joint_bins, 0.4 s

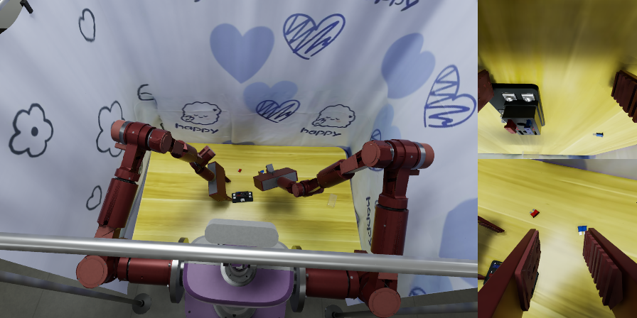R joints 37 90 106 116 -9 -28 -7, 469 -90 150, 58 34 -74, 41 -91 -10, 31. L joints 158 -101 -100 -88 123 24 -61, 433 69 16, 7 -45 -89, 98 17 -1, 91. Camera -119 4 1270, 50 2 -86, 7 -100 2

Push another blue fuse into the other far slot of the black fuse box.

121 127 128 116 127 142 125 88 128 128 128 128 128 128 128 255
